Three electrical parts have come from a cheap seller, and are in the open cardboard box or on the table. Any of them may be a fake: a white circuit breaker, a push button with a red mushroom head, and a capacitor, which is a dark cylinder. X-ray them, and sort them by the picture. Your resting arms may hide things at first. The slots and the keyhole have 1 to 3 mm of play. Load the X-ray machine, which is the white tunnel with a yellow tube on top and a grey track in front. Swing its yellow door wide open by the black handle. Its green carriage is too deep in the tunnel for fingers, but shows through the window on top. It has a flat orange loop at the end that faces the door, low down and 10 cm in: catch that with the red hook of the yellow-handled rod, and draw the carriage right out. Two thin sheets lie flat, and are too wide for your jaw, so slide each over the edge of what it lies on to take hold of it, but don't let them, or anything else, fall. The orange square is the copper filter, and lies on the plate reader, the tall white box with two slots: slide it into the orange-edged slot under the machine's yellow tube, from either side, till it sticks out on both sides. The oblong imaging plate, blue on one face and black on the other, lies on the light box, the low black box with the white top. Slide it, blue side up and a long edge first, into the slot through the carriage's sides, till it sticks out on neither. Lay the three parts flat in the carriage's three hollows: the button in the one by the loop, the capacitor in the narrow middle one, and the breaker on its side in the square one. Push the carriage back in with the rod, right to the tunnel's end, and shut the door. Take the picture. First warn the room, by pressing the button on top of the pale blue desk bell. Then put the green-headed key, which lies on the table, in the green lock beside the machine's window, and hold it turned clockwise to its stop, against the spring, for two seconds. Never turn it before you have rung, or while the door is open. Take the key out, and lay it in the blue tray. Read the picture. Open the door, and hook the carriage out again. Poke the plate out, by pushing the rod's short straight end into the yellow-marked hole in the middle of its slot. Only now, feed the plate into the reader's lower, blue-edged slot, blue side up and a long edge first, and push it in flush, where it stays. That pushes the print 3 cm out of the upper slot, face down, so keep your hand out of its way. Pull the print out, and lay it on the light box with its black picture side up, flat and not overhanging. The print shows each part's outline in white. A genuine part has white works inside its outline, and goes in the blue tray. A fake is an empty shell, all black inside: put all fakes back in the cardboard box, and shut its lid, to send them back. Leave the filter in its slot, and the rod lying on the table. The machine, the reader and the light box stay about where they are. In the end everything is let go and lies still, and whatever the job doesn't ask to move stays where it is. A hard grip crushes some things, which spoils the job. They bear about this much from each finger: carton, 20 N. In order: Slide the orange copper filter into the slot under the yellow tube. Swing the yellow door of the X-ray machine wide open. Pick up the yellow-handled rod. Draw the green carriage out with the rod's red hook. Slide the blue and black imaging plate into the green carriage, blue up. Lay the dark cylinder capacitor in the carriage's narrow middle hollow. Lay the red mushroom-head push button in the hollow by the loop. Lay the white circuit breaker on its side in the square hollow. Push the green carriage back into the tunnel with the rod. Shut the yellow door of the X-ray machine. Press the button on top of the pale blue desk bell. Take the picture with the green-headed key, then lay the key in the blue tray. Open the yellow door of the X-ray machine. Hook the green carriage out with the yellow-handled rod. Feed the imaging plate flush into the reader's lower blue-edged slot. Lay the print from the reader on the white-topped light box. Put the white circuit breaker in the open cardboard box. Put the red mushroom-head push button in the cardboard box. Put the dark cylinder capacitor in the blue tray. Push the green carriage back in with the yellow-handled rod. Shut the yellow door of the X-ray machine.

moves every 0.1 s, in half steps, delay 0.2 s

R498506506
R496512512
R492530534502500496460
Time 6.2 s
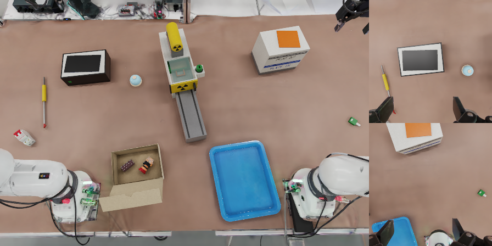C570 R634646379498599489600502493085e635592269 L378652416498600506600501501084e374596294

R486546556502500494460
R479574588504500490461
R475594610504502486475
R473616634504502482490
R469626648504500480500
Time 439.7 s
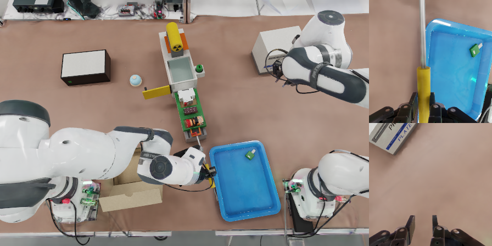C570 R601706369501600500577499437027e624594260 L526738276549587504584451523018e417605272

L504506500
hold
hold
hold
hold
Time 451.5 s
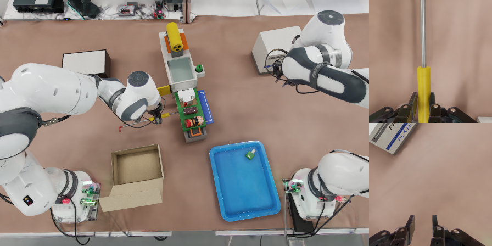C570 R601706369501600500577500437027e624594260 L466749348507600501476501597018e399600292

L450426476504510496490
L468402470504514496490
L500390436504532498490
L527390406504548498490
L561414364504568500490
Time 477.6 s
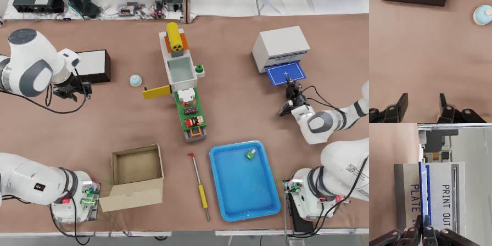C570 R631745402478499598501400499003e674629327 L394704352500600500597500522047e361597243

R496500510
R496500508
R498500506
R498500504
hold
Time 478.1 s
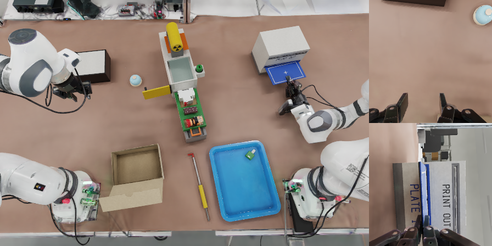C570 R631745403478498598501400499003e674630328 L394704352500600500597500522047e361597243

hold
hold
hold
R504500502
R504500502
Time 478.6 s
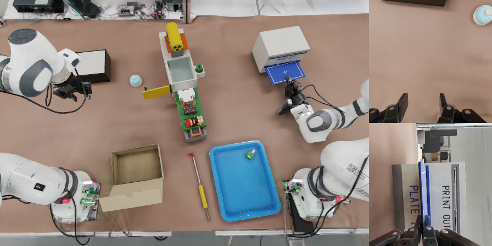C570 R631745403478498598501400498003e674630328 L394704352500600500597500522047e361597243

hold
hold
hold
hold
hold
hold
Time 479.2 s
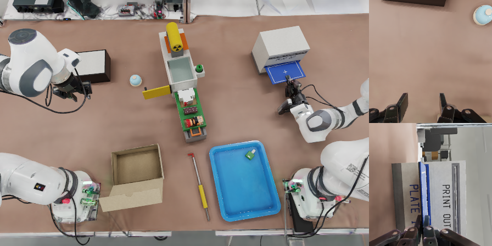C570 R631745404479499598501400499003e674630328 L394704352500600500597500522047e361597243

R504500498
R506498500
R508498500
R510498500
R512498500500502498497
R510498500
R510498498
R508498498
R508498500
R506498502
R506498504
R502498508
R500498510e508500496
R498498512e508500496
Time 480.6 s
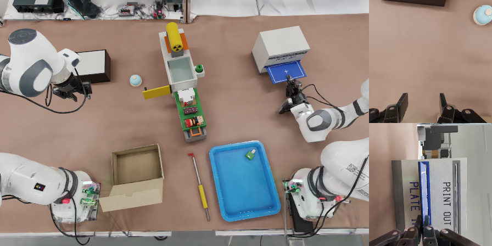C570 R632746404480499598501400499003e674630328 L394704352500600500597500522047e361597243

R498498514
R498498512
R498498510
R500498508
R500498506
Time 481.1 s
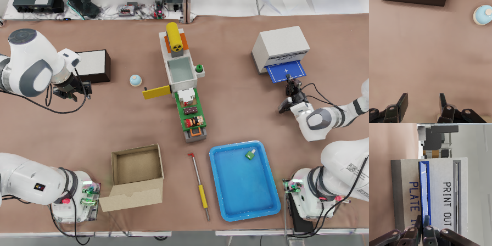C570 R632745406480499598501400499003e674630328 L394704352500600500597500522047e361597243

R500498506
R500498506
R500498506
hold
hold
hold
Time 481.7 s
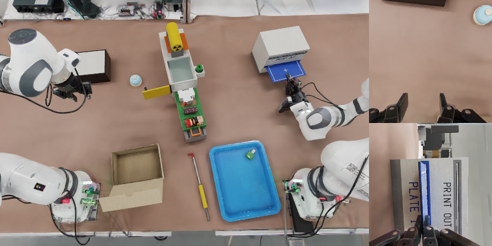C570 R632745406480499598500400499003e674630328 L394704352500600500597500522047e361597243

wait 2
R500500500
R498500500500504500497
R494500500500508500497
R490500500500510500497
R490502496500510500497
R492502494502508502497e520518500
R494502490502506502497e522518498
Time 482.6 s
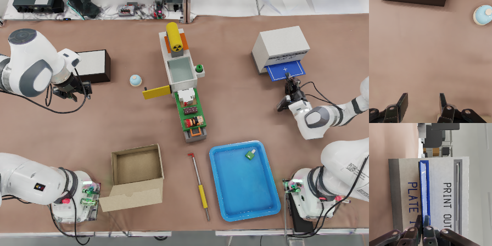C570 R631745408483500599500400500003e675630328 L394704352500600500597500522047e361597243

R494502488
R494502490
R494500492
R494500496
R494500502e518510494
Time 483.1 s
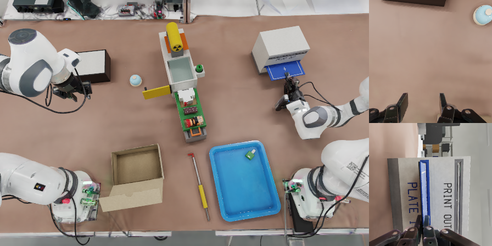C570 R631745408486499599500400499003e677632327 L394704352500600500597500522047e361597243

R492500510e520510494
R492500518
R490502526
R488502534
R488502542
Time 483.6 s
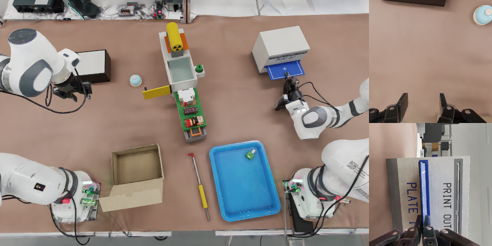C570 R630745409487499599500400499003e679633327 L394704352500600500597500522047e361597243

R488502544e514516500
R486502546e516518500
R486502546
R488502542
R488502540
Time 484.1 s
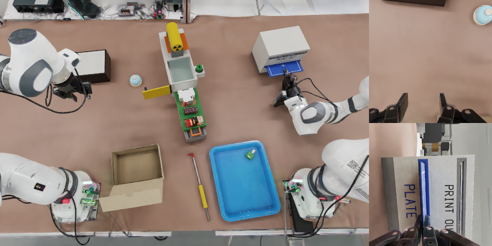C570 R629745415487499599500400499003e680635327 L394704352500600500597500522047e361597243

R488502534e516518500
R490502530e520518496
R492502522
R492502514
R494502510
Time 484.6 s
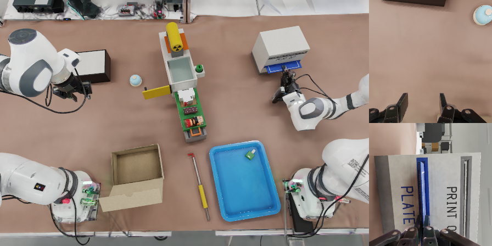C570 R628745419487499599500400499003e681637327 L394704352500600500597500522047e361597243

R494502508
R494502508
R494502508
R494502506
R494502504
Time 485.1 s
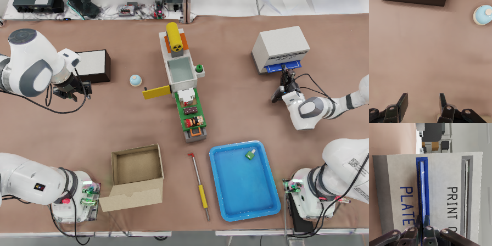C570 R628745420487499599500400499003e683638327 L394704352500600500597500522047e361597243

R494502500
R496502498
R496500496
R496500496
R496500496
